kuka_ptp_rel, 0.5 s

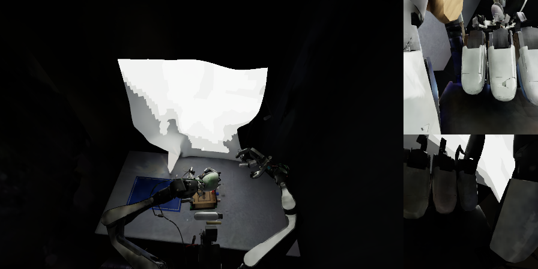R joints -40 -67 117 -33 61 64, 529 -229 269, -21 91 35, -98 -22 1, 40, tips 43 105 70, 46 39 77, 26 76 6, 41 75 -7, 54 72 -21. L joints -15 -64 41 0 37 120, 415 -14 303, 25 6 -97, 10 -99 -4, 18, tips 43 -93 68, 44 -48 68, 25 -71 7, 30 -78 -18, 50 -69 -22. Camera -42 23 1209, 64 -3 -77, -3 -100 1

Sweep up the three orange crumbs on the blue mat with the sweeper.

R: GRIP(45.0)
L: PTP_REL {A1 -0.20, A2 -0.07, A3 0.10, A4 -0.18, A5 0.22, A6 0.08}
L: GRIP(0.0)
